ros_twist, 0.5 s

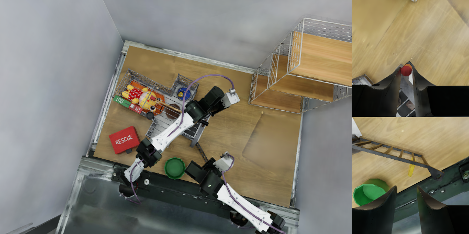R 135 -74 145, 33 -21 -92, -52 -85 0, 34. L 461 -65 166, 43 -62 -65, -82 -57 0, 18. Camera 172 93 1117, 19 4 -98, 23 -97 0

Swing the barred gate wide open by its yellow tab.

right_twist: {linear: {x: 0.000, y: -0.001, z: -0.001}, angular: {x: -0.01, y: 0.00, z: 0.00}}
right_gripper: {position: 0.034}
left_twist: {linear: {x: 0.001, y: 0.000, z: 0.000}, angular: {x: 0.00, y: 0.00, z: 0.00}}
left_gripper: {position: 0.012}
